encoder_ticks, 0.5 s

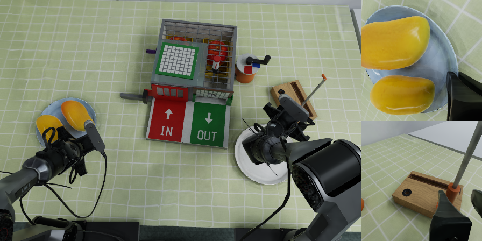R joints 30 105 -35 87 -61 -23, 348 -323 81, 63 -66 -41, -72 -70 1, 40. L joints -10 79 -21 43 20 13, 234 317 23, 36 19 -91, -80 -45 -41, 3. Camera -6 0 850, 38 2 -92, 4 -100 0
2386,3247,1649,3035,1348,1783,40,1936,2944,1806,2533,2279,2198,3

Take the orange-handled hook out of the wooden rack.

2369,3273,1622,3035,1349,1794,40,1936,2944,1807,2532,2279,2198,0
